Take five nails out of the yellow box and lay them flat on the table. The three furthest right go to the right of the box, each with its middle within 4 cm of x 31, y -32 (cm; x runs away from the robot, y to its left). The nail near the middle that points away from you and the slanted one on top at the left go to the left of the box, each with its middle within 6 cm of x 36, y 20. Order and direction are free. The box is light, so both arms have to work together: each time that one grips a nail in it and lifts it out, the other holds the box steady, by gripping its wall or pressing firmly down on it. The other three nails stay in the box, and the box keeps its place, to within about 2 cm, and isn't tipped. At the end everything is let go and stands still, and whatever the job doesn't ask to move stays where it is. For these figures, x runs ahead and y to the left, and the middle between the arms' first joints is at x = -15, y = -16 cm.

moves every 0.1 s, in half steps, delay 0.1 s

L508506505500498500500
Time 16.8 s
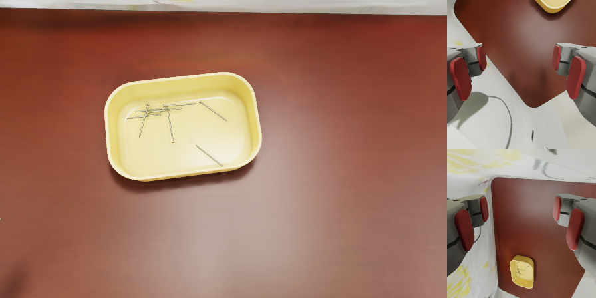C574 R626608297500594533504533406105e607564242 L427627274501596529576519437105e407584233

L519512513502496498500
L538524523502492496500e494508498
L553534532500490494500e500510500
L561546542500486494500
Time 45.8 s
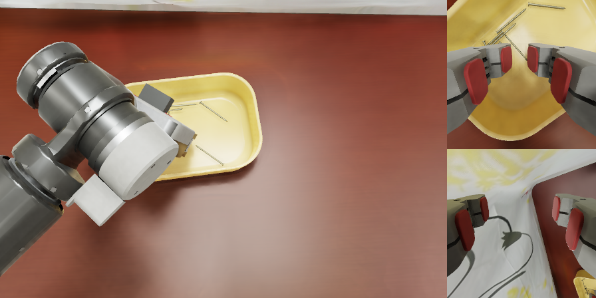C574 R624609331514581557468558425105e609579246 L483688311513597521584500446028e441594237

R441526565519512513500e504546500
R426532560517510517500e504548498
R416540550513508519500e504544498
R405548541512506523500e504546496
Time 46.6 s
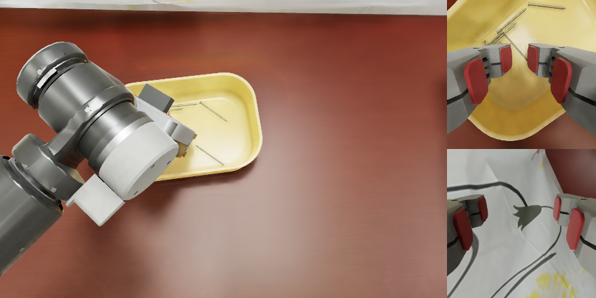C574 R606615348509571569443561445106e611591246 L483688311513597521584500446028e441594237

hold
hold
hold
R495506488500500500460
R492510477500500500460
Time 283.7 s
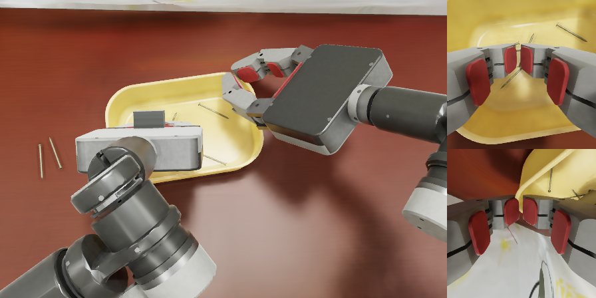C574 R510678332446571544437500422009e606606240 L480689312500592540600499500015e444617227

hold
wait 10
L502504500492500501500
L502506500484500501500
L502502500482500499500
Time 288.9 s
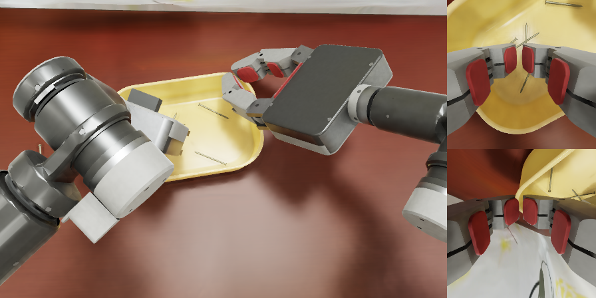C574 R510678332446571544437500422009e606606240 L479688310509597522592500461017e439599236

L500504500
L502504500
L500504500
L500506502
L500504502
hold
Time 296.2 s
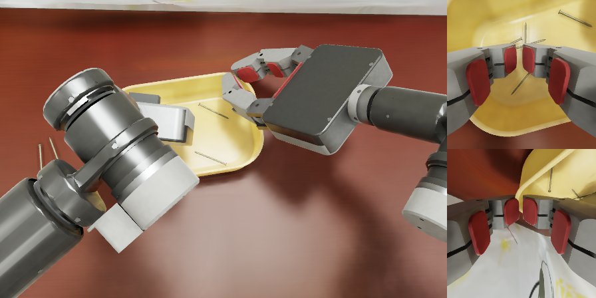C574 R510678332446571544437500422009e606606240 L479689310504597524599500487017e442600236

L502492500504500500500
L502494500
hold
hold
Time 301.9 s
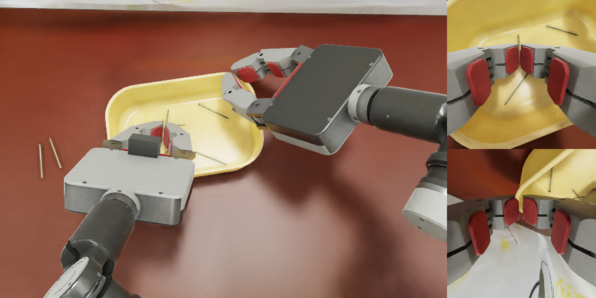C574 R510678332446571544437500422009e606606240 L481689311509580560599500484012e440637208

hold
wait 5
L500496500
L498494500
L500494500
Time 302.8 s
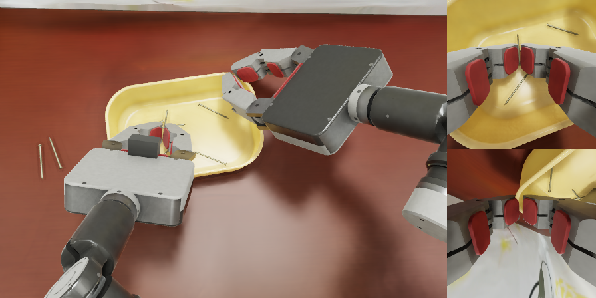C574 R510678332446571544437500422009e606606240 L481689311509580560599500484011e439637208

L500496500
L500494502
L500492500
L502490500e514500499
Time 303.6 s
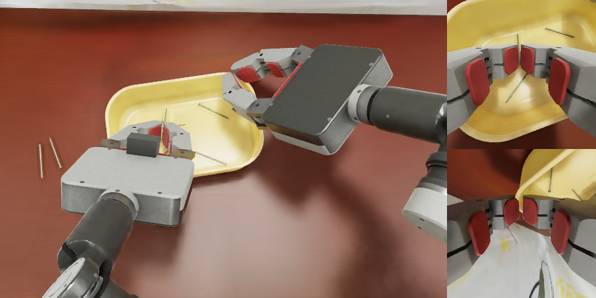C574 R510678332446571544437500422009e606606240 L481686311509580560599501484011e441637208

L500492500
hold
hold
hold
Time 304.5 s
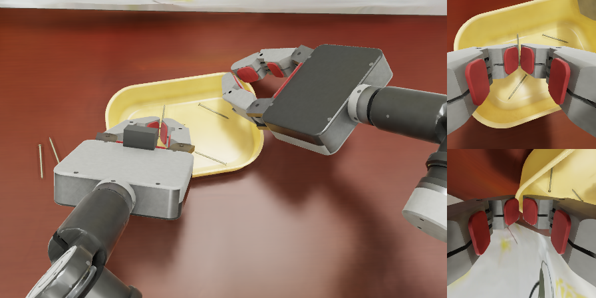C574 R510678332446571544437500422009e606606240 L481678310509582557599501484011e444632214

L527444488492506501500
L554466472494512500500e512466529
L575486458496514500500e511482515
L581498454494516502500
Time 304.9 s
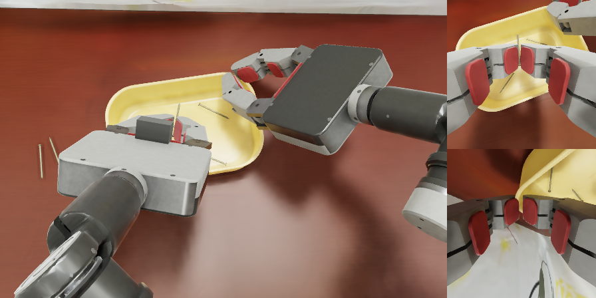C574 R510678332446571544437500422009e606606240 L489669305511585552598500479011e449624220

L585498454494516502500
L591498455502518496500
L595502459509522491500e502524478
L595508459511522489500e494530474
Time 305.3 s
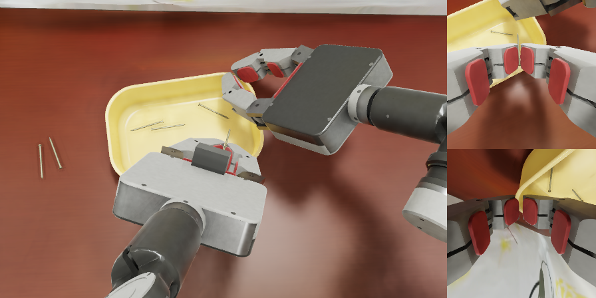C574 R510678332446571544437500422009e606606240 L508668296519585549594499465010e455624219

L595508461513520489500
L592516465511520491500
L590522469510522493500
L584526476508522495500
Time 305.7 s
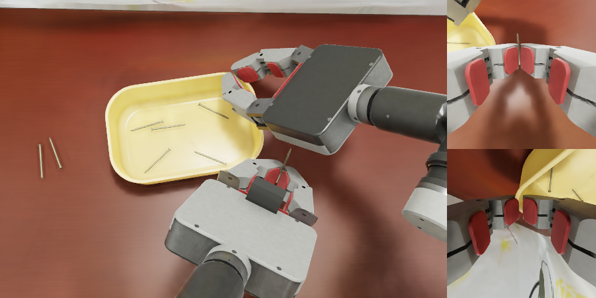C574 R510678332446571544437500422009e606606240 L529670289534578553587496450010e455630212

L581532478506522498500
L577536484508522499500
L579536484508522499500
L571536487506520500500
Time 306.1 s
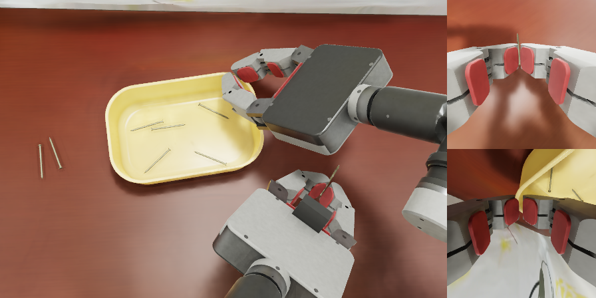C574 R510678332446571544437500422009e606606240 L547677285544574551577498436011e459634204

L565532489506518500500
L552528498504516500500
L540524505504512498500
L531520512504508496500
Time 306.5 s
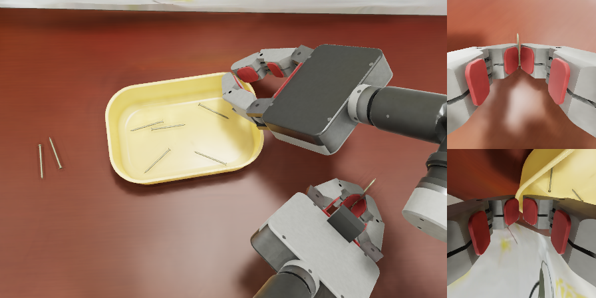C574 R510678332446571544437500422009e606606240 L561684283552571547567500426010e461634203

L527518512504506498500e510498493
L513516507e513502487
L502516502
L500510500
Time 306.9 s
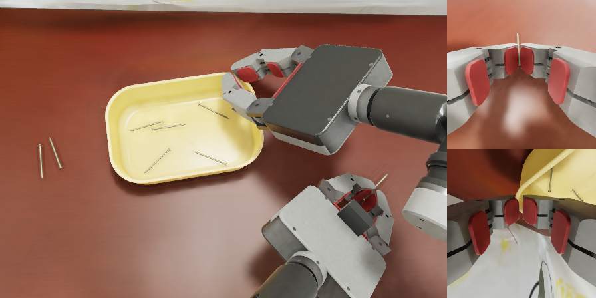C574 R510678332446571544437500422009e606606240 L566687285555569547564501423010e462634203

hold
hold
hold
L500500500500500500513
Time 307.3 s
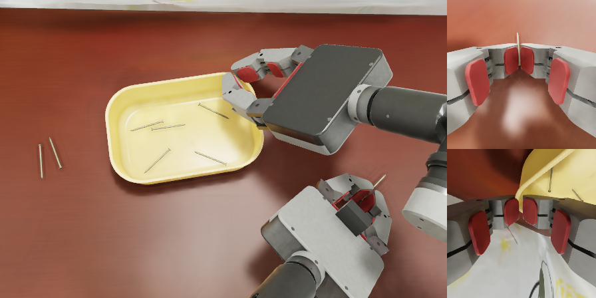C574 R510678332446571544437500422009e606606240 L566688285555569547564501423010e462634202

L500500500498500500513
hold
hold
hold
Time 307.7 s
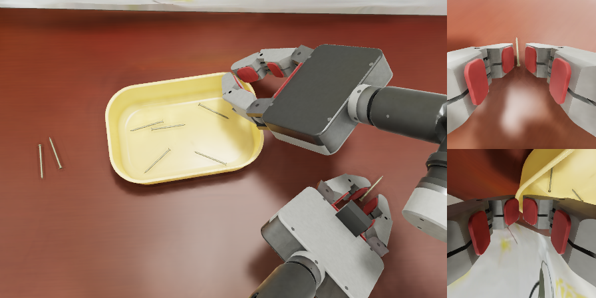C574 R510678332446571544437500422009e606606240 L566688285555570546564500423022e462634202

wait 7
L494490498500498500487
L488482497498496502487
L473470494496490502500
L462458495494486504500
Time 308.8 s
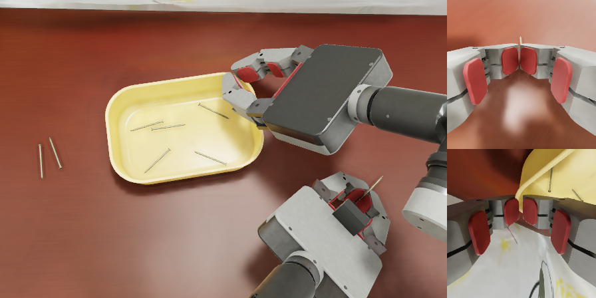C574 R510678332446571544437500422009e606606240 L562686285552571547567501425008e463634202

L438458501492484505500
L417460510492480503500
L405464513492476501500
L401462511492476503500
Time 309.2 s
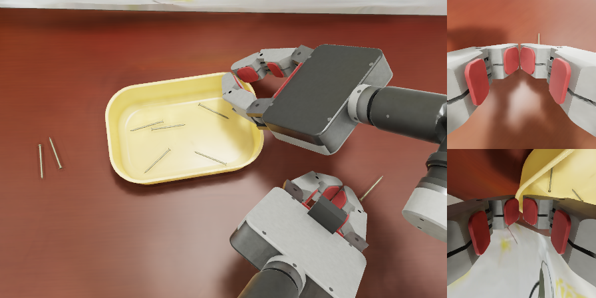C574 R510678332446571544437500422009e606606240 L550678284545575549575499433009e464633202

L399468518490478505500e485486535
L400472526488480505500e476476552
L399482538487486511500
L401490544485490513500
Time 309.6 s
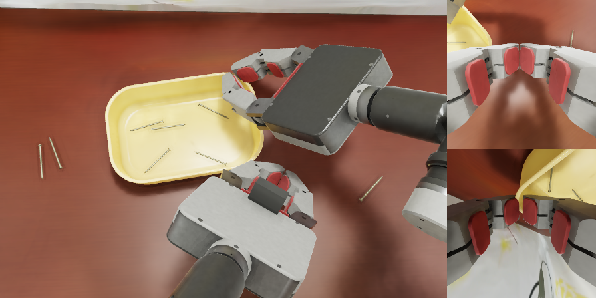C574 R510678332446571544437500422009e606606240 L525672289531582549586498448009e460630210

L403494545485490511500e461452567
L405500545485490511500e447448570
L413508545485504511500
L429516539482518507500
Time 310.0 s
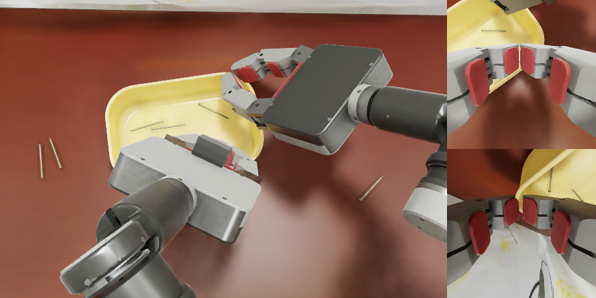C574 R510678332446571544437500422009e606606240 L504672298522590539588500452009e453619223

L434524535482518503500
L438526533484516503500e443436544
L457530521488510503500e458450531
L471532514492506503500
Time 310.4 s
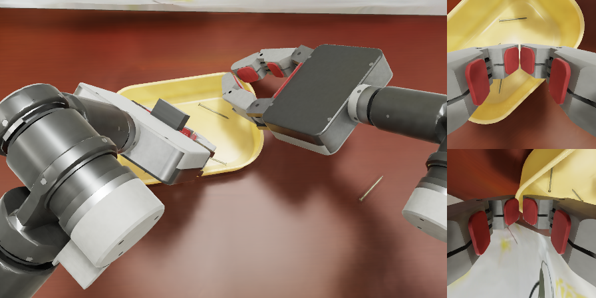C574 R510678332446571544437500422009e606606240 L493677304523594525581495442009e443609232

L486538503492504503500
L494540498494502502500
L498534496
L498526496498500500500
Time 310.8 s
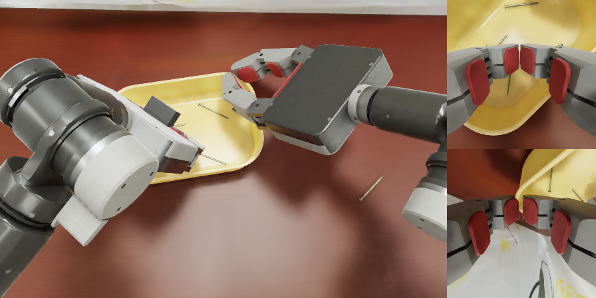C574 R510678332446571544437500422009e606606240 L488686305522596519579494439009e442605234

L500514498
hold
hold
hold
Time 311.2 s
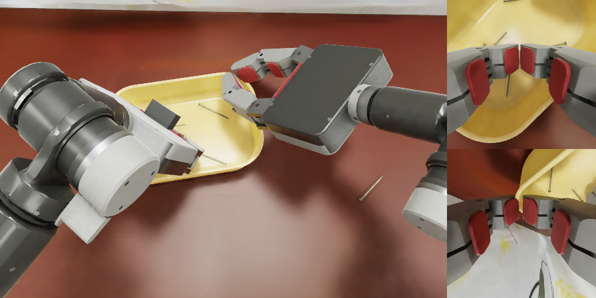C574 R510678332446571544437500422009e606606240 L488688305522596518579493440009e442605233

hold
L502502498
L502504498
L502504498
L502502498
L502504498
hold
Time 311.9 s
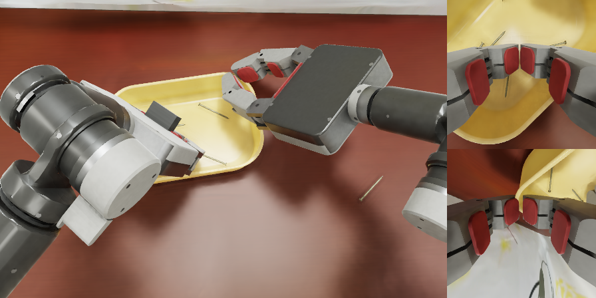C574 R510678332446571544437500422009e606606240 L488689305522596518579493439009e442606233

L500502500
L500504500
L502504500e490496505
L500504500e490494505
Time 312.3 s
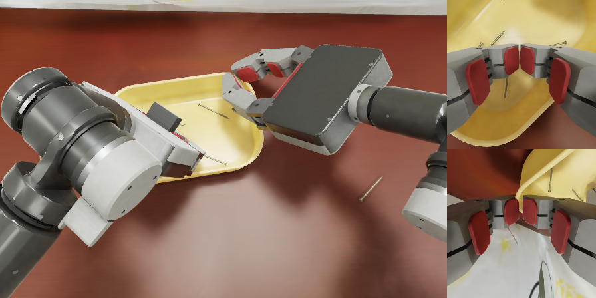C574 R510678332446571544437500422009e606606240 L489690305522596518579493439009e441606233

L496504500
L500504500
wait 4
L494502502
L488502507
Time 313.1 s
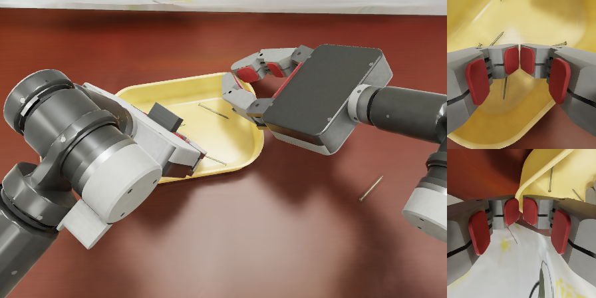C574 R510678332446571544437500422009e606606240 L489690305522596519579493439009e440606233

L489502509
L491500509
L491500509
L489500509
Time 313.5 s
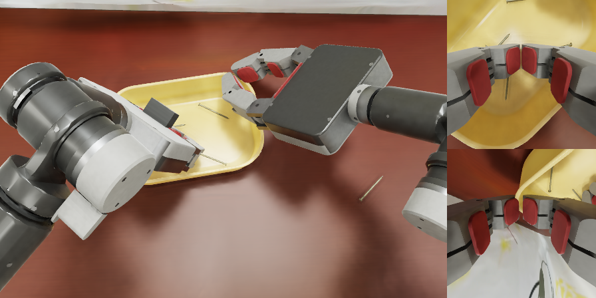C574 R510678332446571544437500422009e606606240 L488690307522596519579494439009e440604234

L489500509
L489500509
L488500507
L488500507
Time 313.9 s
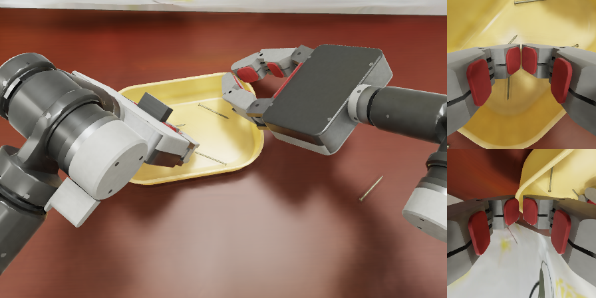C574 R510678332446571544437500422009e606606240 L485690309522596519579494439009e439602235

L488502507
L486502507
L486500507
L486500507
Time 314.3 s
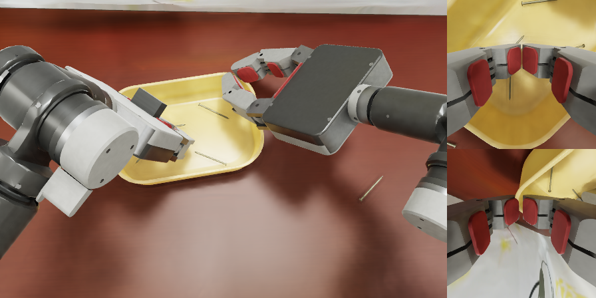C574 R510678332446571544437500422009e606606240 L483690310523596519579494439009e439601235

L492500505
hold
hold
hold
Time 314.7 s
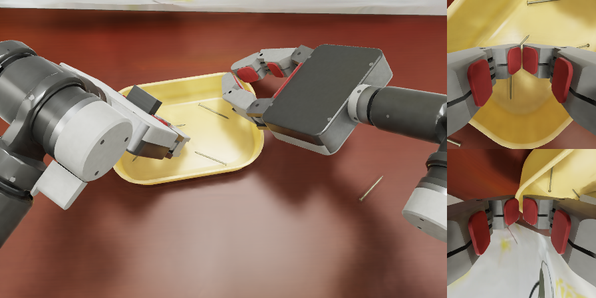C574 R510678332446571544437500422009e606606240 L482690311522596519579494439009e438600236

L500496498500500500509
L504490498500500500509
L508484497500494502500
L510480497502490504500
L518488497502486502500
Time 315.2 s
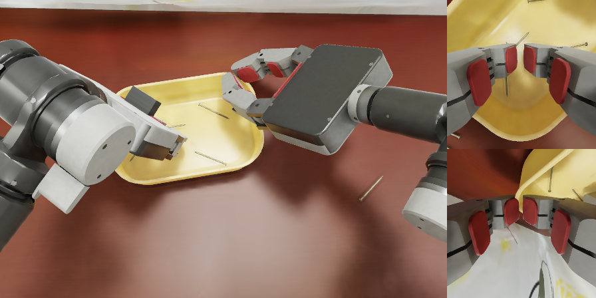C574 R510678332446571544437500422009e606606240 L482688310520596519581495442017e439600236

L523498492500482502500
L525500492500480502500
L525498492502480502500
L525498492502480502500
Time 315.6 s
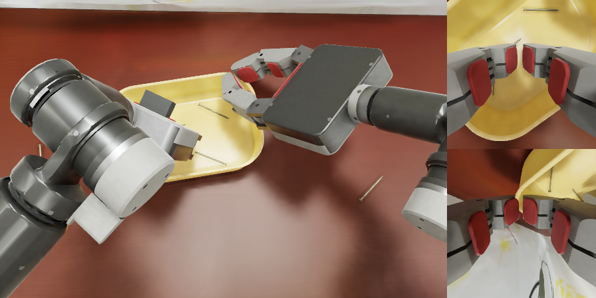C574 R510678332446571544437500422009e606606240 L486687309515596523589497454017e443603234

L527500492500482502500
L525500492500482502500e518494501
L525498492502480502500e514494501
L523498492502480504500
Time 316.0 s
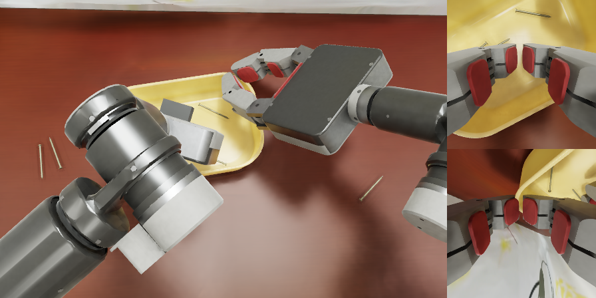C574 R510678332446571544437500422009e606606240 L491687308510596526595498469017e448604233

L523500492500480502500
L521500492500484502500
L518502495500488502500
L518504495500490502500e512488501
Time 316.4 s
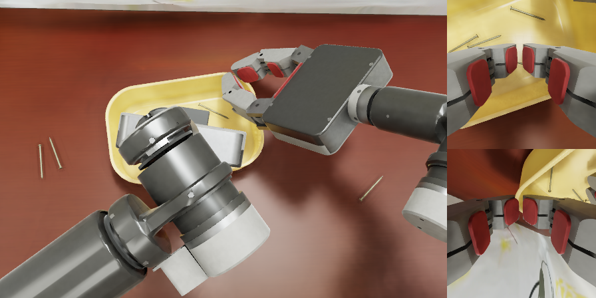C574 R510678332446571544437500422009e606606240 L496687306505596527598500482017e454602232

L516504493500490502500e512486501
L512504495502492502500
L510504497502492502500
L506502498
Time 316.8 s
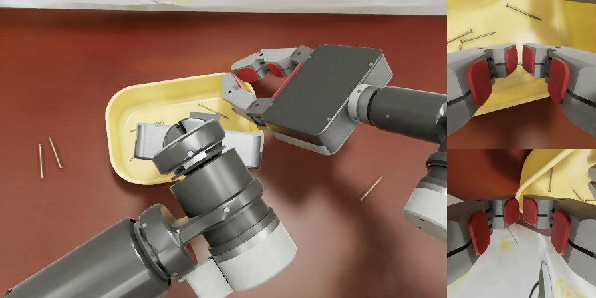C574 R510678332446571544437500422009e606606240 L499688305501596528599502489017e457600232

hold
hold
hold
L500502502
L500504502
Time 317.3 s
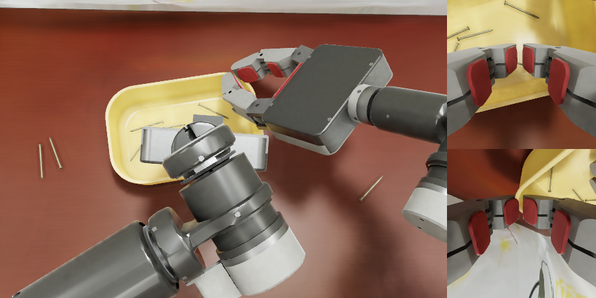C574 R510678332446571544437500422009e606606240 L499688305501596528600502490017e458600232

L500504502
L500504502
hold
L500504502
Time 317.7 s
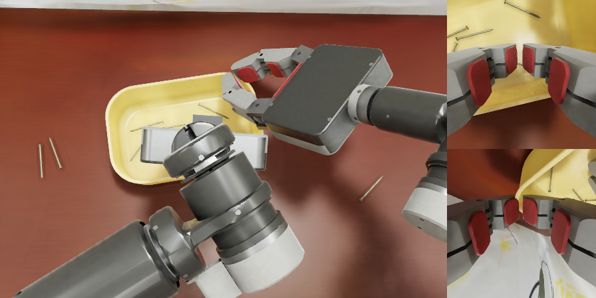C574 R510678332446571544437500422009e606606240 L499689305501596528600502491017e458600232

L502506502
hold
L500502500e492504503
L500504500e490506503
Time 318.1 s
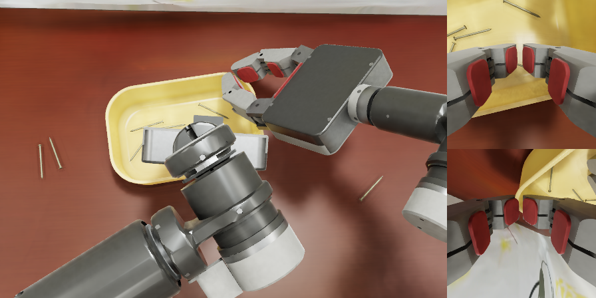C574 R510678332446571544437500422009e606606240 L500690305501596528600502491017e459600232

L500504502
L500504500
L500504500e494510498
L500506500
